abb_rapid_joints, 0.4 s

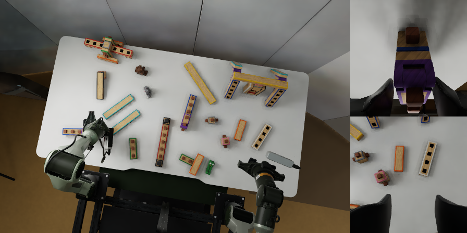R joints -8 52 -38 0 52 0, 216 -335 239, 44 -4 -90, -13 -99 -2, 46. L joints -11 103 -34 41 43 36, 208 374 48, -8 49 -87, -99 -16 0, 49. Camera 210 -23 1295, 11 2 -99, 18 -98 0
T_ROB_R: MoveAbsJ [-8.3,52.5,-38.0,0.4,52.2,-0.2], vmax, fine, tool0;
T_ROB_R: g_MoveTo 45.6;
T_ROB_L: MoveAbsJ [-11.0,102.6,-34.0,41.1,43.0,36.4], vmax, fine, tool0;
T_ROB_L: g_MoveTo 48.6;

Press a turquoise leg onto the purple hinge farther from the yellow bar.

T_ROB_R: g_MoveTo 46.5;
T_ROB_L: MoveAbsJ [-13.4,90.2,-38.1,27.4,49.7,38.4], vmax, fine, tool0;
T_ROB_L: g_MoveTo 48.2;
